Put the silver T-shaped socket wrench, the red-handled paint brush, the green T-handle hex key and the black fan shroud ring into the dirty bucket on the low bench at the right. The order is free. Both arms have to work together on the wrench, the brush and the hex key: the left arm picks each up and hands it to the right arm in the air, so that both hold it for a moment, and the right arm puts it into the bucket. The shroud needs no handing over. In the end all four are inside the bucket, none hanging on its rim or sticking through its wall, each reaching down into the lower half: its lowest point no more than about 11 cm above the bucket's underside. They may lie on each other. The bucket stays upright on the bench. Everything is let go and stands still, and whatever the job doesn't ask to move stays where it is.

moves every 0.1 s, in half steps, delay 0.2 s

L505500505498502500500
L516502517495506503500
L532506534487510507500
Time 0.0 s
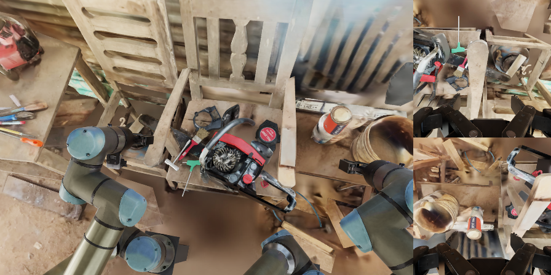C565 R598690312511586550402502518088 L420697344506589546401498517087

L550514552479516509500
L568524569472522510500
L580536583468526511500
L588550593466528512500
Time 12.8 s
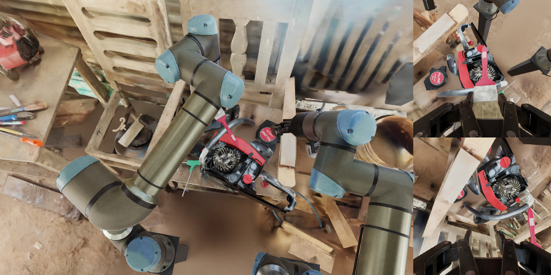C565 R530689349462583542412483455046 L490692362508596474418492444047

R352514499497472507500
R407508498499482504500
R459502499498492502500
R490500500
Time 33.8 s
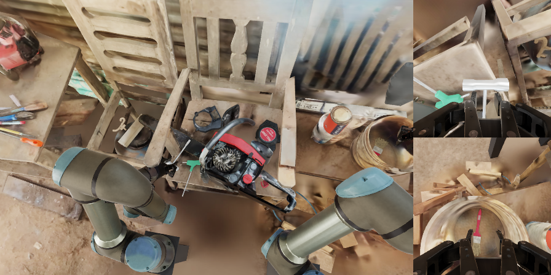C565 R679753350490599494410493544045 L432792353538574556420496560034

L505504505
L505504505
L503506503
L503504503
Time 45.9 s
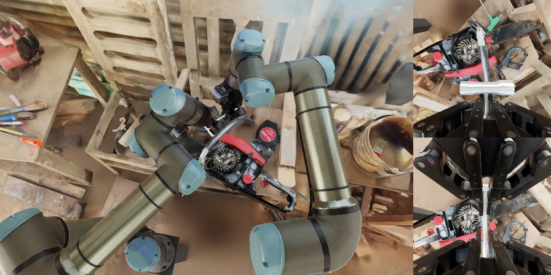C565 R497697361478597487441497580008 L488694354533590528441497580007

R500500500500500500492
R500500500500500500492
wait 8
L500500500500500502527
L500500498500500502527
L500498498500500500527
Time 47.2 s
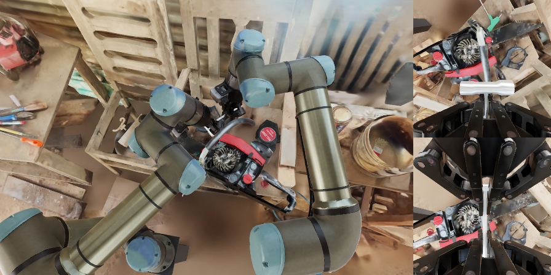C565 R497697361478597487441497581008 L488694354532590528441497580007

L500498498498500500515
L500496498
L498496498
L495488497
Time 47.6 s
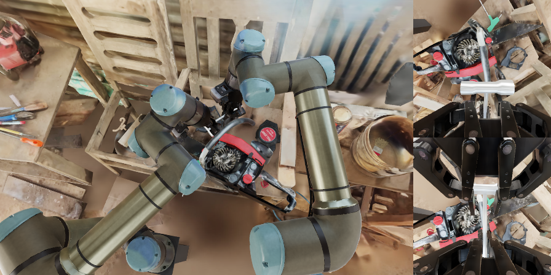C565 R497697361478597487441497581008 L488694354532591527441497580034

L492480493
L484452485
L477436480
L482450485
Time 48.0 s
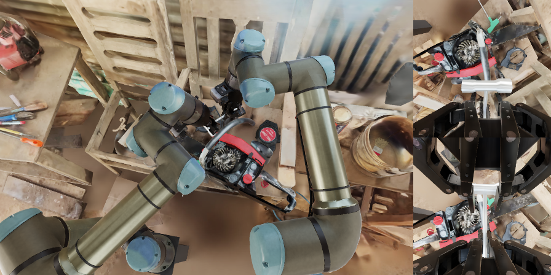C565 R497697361478597487441497581008 L487690353531591527441497580034

L492480493
hold
hold
R514504509500502500492
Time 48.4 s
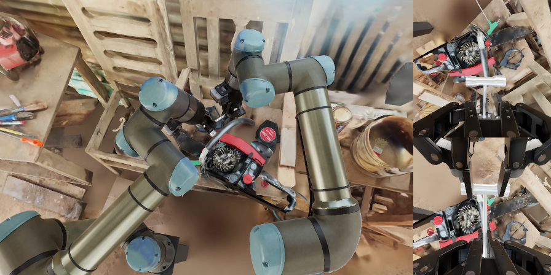C565 R497697361478597487441497581008 L485684351532591527441497580034

R553516536500510498492
R614534571502522498492
R679556600502534498492
R741570611503544497492
R795582605503550495492
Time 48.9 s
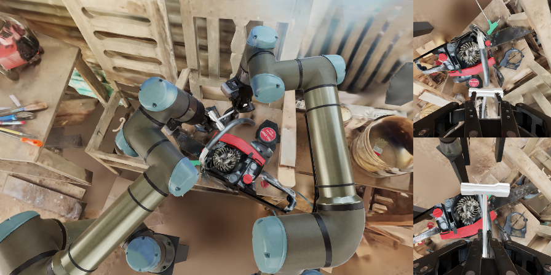C565 R515701371478597491450497587008 L485684351532591527441497580034

R702556562501534496492
R727562545501538496492
R776574528501544496492
R748566521501540496492
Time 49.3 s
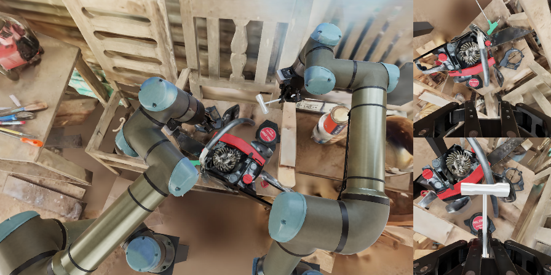C565 R555712385478598498473496596008 L485684351532591527441497580034

R746566493501538496492
R779574464501544494492
R750566464501540496492
R725562441501538496492
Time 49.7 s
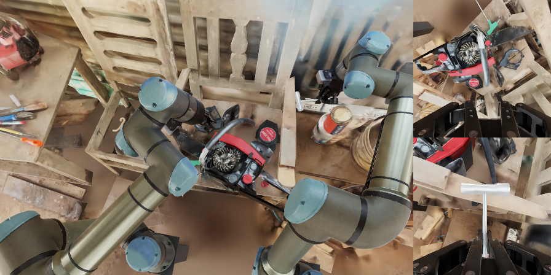C565 R610726386483598505502495600008 L485684351532591527441497580034

R734566416501540496492
R707556424499534496492
R667550421499528496492
R653548415499526496492
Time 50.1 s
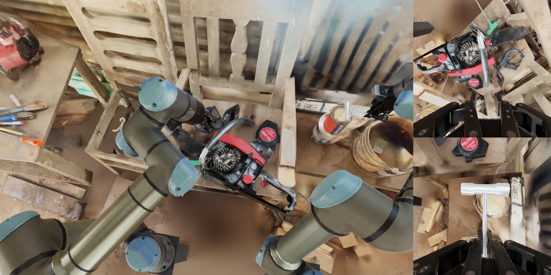C565 R652737372487599509527495596008 L485684351532591527441497580034

R675554394499532496492
R602534433498520498492
R542516468500508500492
R510506492
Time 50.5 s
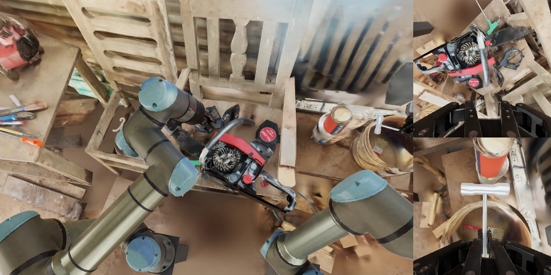C565 R677744358491599510541494591008 L485684351532591527441497580034

R500504500
hold
hold
R507520505
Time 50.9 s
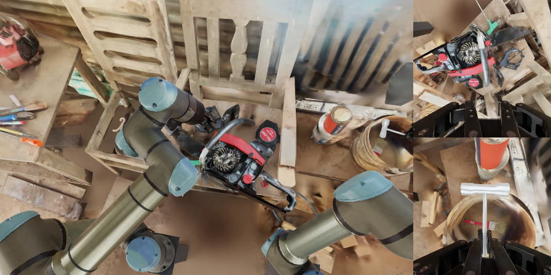C565 R678745357491599510541494591008 L485684351532591527441497580034

R524570509500504500492
R544640513500508500492
R555700510500512498492
R554734503500512498492
R541740493498514498492
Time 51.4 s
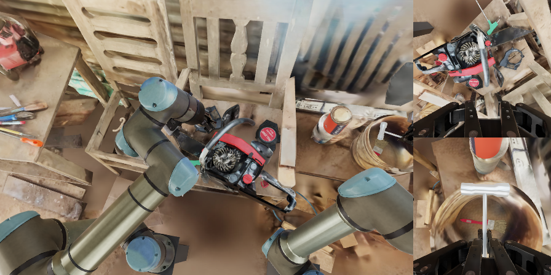C565 R685765359492599511545493589008 L485684351532591527441497580034

R527724484498512500492
R512684481498510500492
R504622483500506500492
R500556490
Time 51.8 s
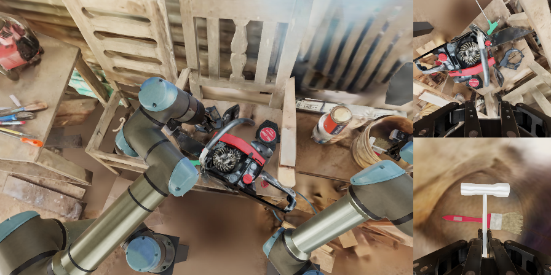C565 R691808357494599511552494585008 L485684351532591527441497580034

R499516494
R500504498
hold
hold
